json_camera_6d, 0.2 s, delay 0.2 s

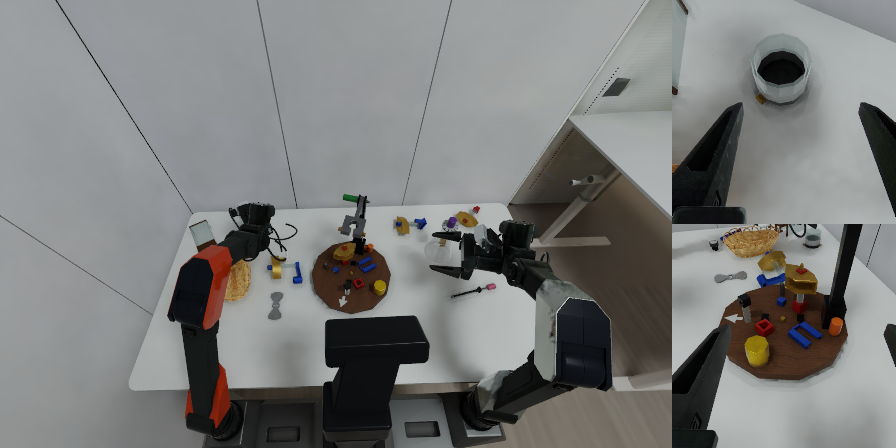R 252 67 725, -95 -14 27, 28 -77 57, 91. L -279 12 944, -38 -17 91, 87 -41 29, 68. Camera 831, -2 -62 -79
{"right": {"position": [0.252, 0.067, 0.725], "rotation": [-0.132, -0.617, -0.776, 0.276, -0.775, 0.569], "gripper": 0.091}, "left": {"position": [-0.279, 0.012, 0.944], "rotation": [-0.320, -0.898, -0.301, 0.868, -0.406, 0.287], "gripper": 0.068}}

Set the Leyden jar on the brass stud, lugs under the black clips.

{"right": {"position": [0.252, 0.067, 0.725], "rotation": [-0.132, -0.617, -0.776, 0.276, -0.775, 0.569], "gripper": 0.091}, "left": {"position": [-0.292, 0.014, 0.965], "rotation": [-0.359, -0.883, -0.301, 0.829, -0.450, 0.332], "gripper": 0.068}}
